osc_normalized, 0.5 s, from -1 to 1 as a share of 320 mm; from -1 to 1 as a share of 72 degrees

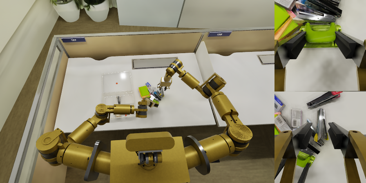R 553 -215 71, 18 -2 -98, -15 -99 0, 34. L 452 -122 24, 39 -30 -87, -61 -80 0, 58. Camera -86 43 1266, 46 -2 -89, -5 -100 -1

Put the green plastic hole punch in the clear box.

[0.000, 0.000, 0.000, 0.000, 0.000, 0.000, 0.21, -0.037, 0.023, 0.153, -0.002, 0.001, 0.002, 0.62]
